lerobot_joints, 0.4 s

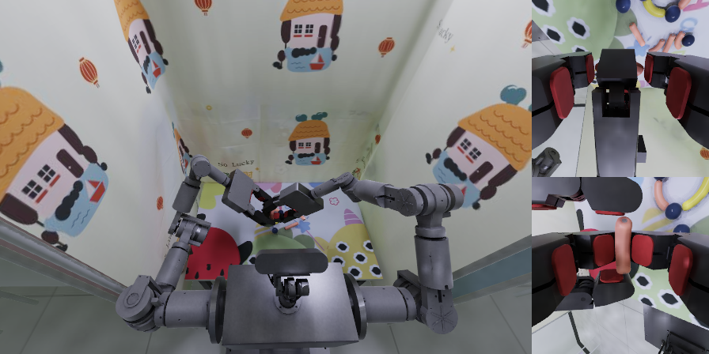R joints 39 94 99 82 50 46 -19, 446 34 182, 10 64 -76, -12 -76 -64, 2. L joints 7 97 -63 -56 -75 106 -137, 446 16 200, -11 -67 -73, 98 -19 3, 84. Camera -124 56 1162, 65 -1 -76, -2 -100 0
{"right_j1.pos": 39.3, "right_j2.pos": 94.3, "right_j3.pos": 99.4, "right_j4.pos": 81.6, "right_j5.pos": 50.2, "right_j6.pos": 46.3, "right_j7.pos": -18.6, "right_grip.pos": 2, "left_j1.pos": 7.3, "left_j2.pos": 96.7, "left_j3.pos": -63.3, "left_j4.pos": -56.1, "left_j5.pos": -74.9, "left_j6.pos": 105.8, "left_j7.pos": -137.2, "left_grip.pos": 80}

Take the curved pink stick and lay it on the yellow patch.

{"right_j1.pos": 39.3, "right_j2.pos": 94.3, "right_j3.pos": 99.5, "right_j4.pos": 81.6, "right_j5.pos": 50.2, "right_j6.pos": 46.4, "right_j7.pos": -18.7, "right_grip.pos": 0, "left_j1.pos": 4.4, "left_j2.pos": 95.5, "left_j3.pos": -64.4, "left_j4.pos": -54.2, "left_j5.pos": -76.3, "left_j6.pos": 107.8, "left_j7.pos": -136.8, "left_grip.pos": 100}
